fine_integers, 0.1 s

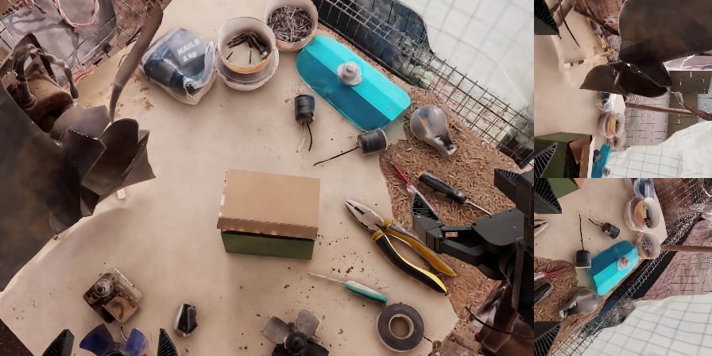R 374 -229 181, 80 10 -58, 13 -99 1, 108. L 268 216 181, 95 -15 -25, -16 -99 1, 108. Camera 168 54 831, 36 -6 -93, -16 -99 0
37441,-22884,18060,-27456,-1937,-14069,10800,26814,21633,18063,23998,-1739,18493,10800

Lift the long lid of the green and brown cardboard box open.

37435,-22477,17840,-27445,-2762,-14433,9641,26814,21633,18063,23998,-1739,18493,10800
